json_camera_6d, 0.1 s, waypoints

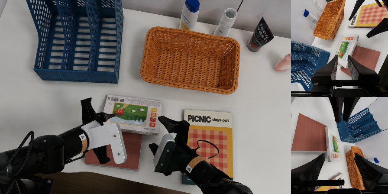R 35 100 818, -59 -49 64, 26 -87 -42, 85. L -87 67 793, 47 -23 85, 27 96 11, 27. Camera 937, 0 -31 -95
{"right": {"position": [0.035, 0.100, 0.818], "rotation": [-0.765, 0.086, -0.638, 0.256, -0.869, -0.424], "gripper": 0.085}, "left": {"position": [-0.087, 0.067, 0.793], "rotation": [0.838, -0.178, -0.516, 0.270, 0.957, 0.108], "gripper": 0.027}}

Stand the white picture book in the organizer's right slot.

{"right": {"position": [0.051, 0.106, 0.849], "rotation": [-0.834, 0.184, -0.520, 0.109, -0.869, -0.482], "gripper": 0.084}, "left": {"position": [-0.093, 0.080, 0.769], "rotation": [0.851, -0.068, -0.520, 0.185, 0.967, 0.177], "gripper": 0.047}}
